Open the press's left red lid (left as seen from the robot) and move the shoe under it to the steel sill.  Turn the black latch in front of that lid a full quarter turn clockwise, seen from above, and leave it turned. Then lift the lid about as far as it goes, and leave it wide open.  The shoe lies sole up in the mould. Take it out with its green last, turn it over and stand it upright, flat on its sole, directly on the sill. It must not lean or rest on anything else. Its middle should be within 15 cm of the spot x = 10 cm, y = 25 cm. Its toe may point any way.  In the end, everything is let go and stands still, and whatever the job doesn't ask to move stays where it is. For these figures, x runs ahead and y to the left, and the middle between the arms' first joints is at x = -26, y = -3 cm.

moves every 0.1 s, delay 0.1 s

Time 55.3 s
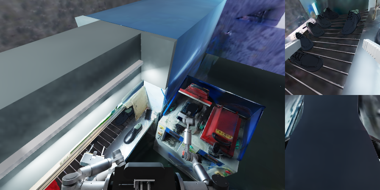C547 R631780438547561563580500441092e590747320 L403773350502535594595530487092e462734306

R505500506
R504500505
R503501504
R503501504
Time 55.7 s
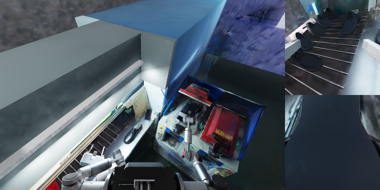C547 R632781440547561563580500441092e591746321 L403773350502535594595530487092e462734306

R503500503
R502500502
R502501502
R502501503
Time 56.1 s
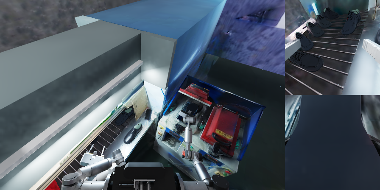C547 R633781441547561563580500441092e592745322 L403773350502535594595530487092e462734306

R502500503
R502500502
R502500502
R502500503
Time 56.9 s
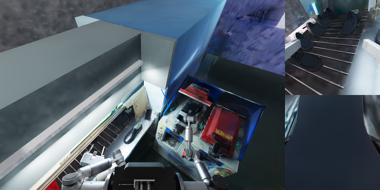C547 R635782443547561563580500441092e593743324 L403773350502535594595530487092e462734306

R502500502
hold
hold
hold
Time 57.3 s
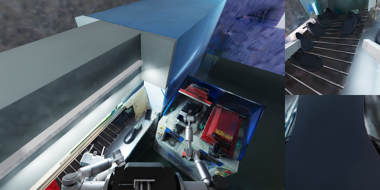C547 R635782443547561563580500441092e593743324 L403773350502535594595530487092e462734306

hold
R500500500500500501460
R500500500500500501460
R500500501500500500460
R500500500500500500460
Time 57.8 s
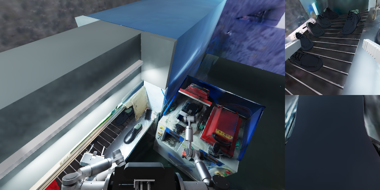C547 R635782443547562563580500441085e593743324 L403773350502535594595530487092e462734306

R500500500500500500460
R501499500
R501497500
R500495500
R499493500
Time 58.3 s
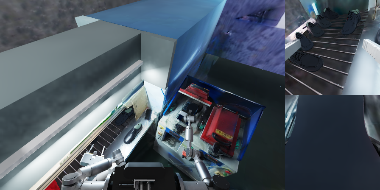C547 R635782443547562563580500440085e594743325 L403773350502535594595530487092e462734306

R499490500
R499486500
R500489500
R499489500
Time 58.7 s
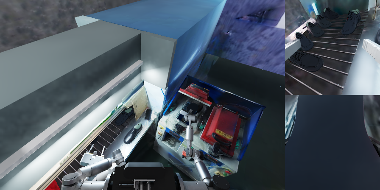C547 R635779442547563562580500440085e593742325 L403773350502535594595530487092e462734306

R499486499
R499489500
R498489499
R496487498499500500490
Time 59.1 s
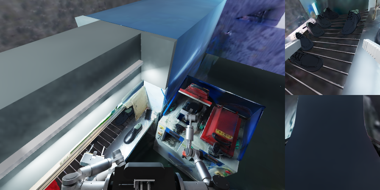C547 R635775442547563562580500440085e593742325 L403773350502535594595530487092e462734306

R496487498
R495487497499500501490
R494487496
R493487496499500501490
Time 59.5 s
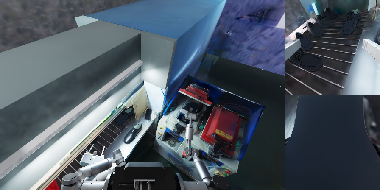C547 R633769440546565561580500440085e591740326 L403773350502535594595530487092e462734306

R495491497
R495490497
R494488496499500501490
R493487496
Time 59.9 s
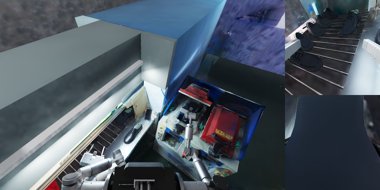C547 R630766438545567559580500440085e589739327 L403773350502535594595530487092e462734306

R493488496499500501490
R493488495498501501490
R492488495498501501490
R492487496499500501490
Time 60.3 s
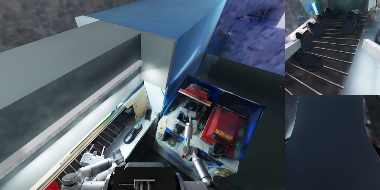C547 R627762436544569557579500439085e588738328 L403773350502535594595530487092e462734306

R493487496499500502490
R496492497
R499496500
hold
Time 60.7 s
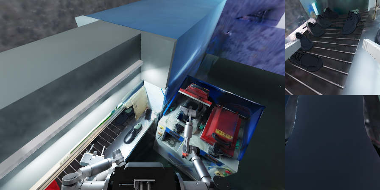C547 R625758434543571556579500439085e586736329 L403773350502535594595530487092e462734306

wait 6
R497499500501500501490e499502498
R487497499504500504490e498506495
R473495497508500509490e497512491
R459492495510499513490e495516488
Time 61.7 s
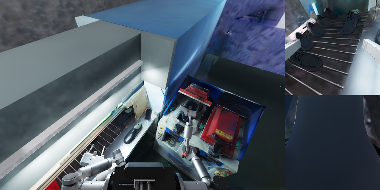C547 R620756434539569561578509439085e585739327 L403773350502535594595530487092e462734306

R444488491512497517490e494519484
R431484485513495520490e493521481
R421482478512493521490e492522478
R410478468511489523490e492523476
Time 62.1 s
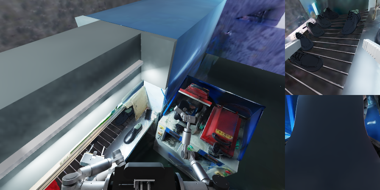C547 R592749428516564575574542448085e583747319 L403773350502535594595530487092e462734306

R404475456510486524490e492523474
R405475446508485523490e492521473
R407476436506483521490e492519473
R416478430504482518490e493516474
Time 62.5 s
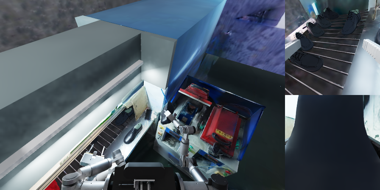C547 R556739410483554582565569468085e580755310 L403773350502535594595530487092e462734306

R428480430502483516490e493513477
R445485439500486512490e495510481
R460489451500488509490e496507485
R477493470500493505490e498505490
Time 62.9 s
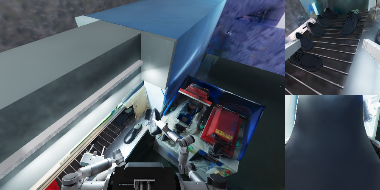C547 R526731381452545575554583485085e577760301 L403773350502535594595530487092e462734306

R492498488500498502490e500502496
R499500498
hold
hold
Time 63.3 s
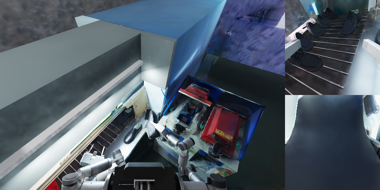C547 R524730378450544575553584486085e577761299 L403773350502535594595530487092e462734305

hold
L504500503502502499500e499503498
L516500510506508498500e497509494
L531500516510516496500e494516488
L544501516513522493500e491523483
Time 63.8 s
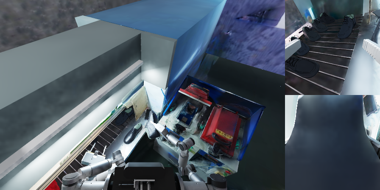C547 R524730378450544575553584486085e577761299 L410773354515527595594527478092e461738302

L554501510514526491500e490525479
L556500500512527491500e490523478
L554500491510525490500e491521478
L543501486508520491500e493516481
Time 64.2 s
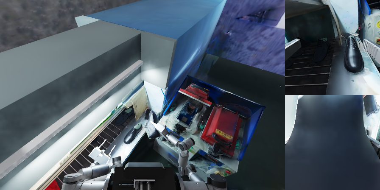C547 R524730378450544575553584486085e577761299 L434772355553504585582521448092e457747295

L526501489505513494500e495510488
L510501495501505498500e498504496
L502500499
hold
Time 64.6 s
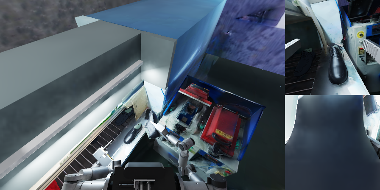C547 R524730378450544575553584486085e577761299 L440773353562498579577520440092e456750291

hold
hold
L499500500e499501499
L499501502502500502500e499502498
L499501506504501505500e498503496
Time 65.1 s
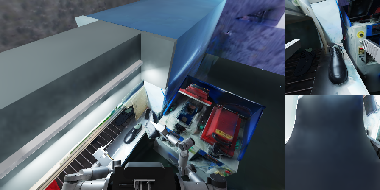C547 R524730378450544575553584486085e577761299 L440773353562498578577521440092e455750291

L499501509504501507500e498504494
L499501511506501508500e498505492
L500500512507501509500e496506490
L502499514508502510500e497507489
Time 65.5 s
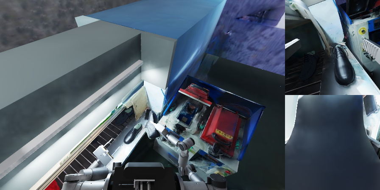C547 R524730378450544575553584486085e577761299 L440773357564498577572535441092e454752287

L504498517510502511500e495508488
L507496518511502511500e495508486
L511493518512503511500e495508485
L514492518513503511500e494508485
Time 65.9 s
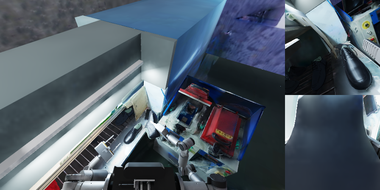C547 R524730378450544575553584486085e577761299 L443771365567497574562557446092e452756282

L518490518513502510500e495508484
L523488517513502508500e495507483
L528486515514503507500e494508483
L531484513514503506500e493507483
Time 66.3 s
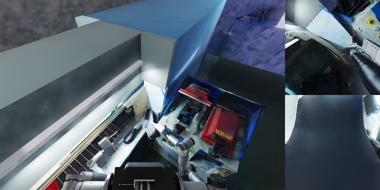C547 R524730378450544575553584486085e577761299 L453765373571491570552575458092e450759275

L534483510513503504500e494506483
L537482506512503502500e495505483
L540481503511503501500e496505483
L541482500510502500500e497504483
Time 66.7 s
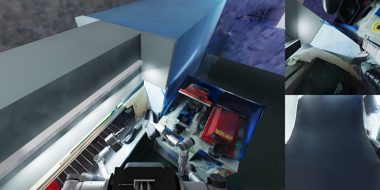C547 R524730378450544575553584486085e577761299 L469757376574481564546584471092e448761268

L541482498509502499500e497503484
L541482495508502499500e497503485
L539483492507502498500e498502486
L537484490505502497500e498501487
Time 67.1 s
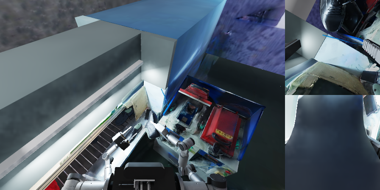C547 R524730378450544575553584486085e577761299 L486749374575471559547586481092e447762262

L534485490504502497500e498501487
L531486490503501498500e499501489
L527488489503501498500e499500490
L523490490502501498500e499500492
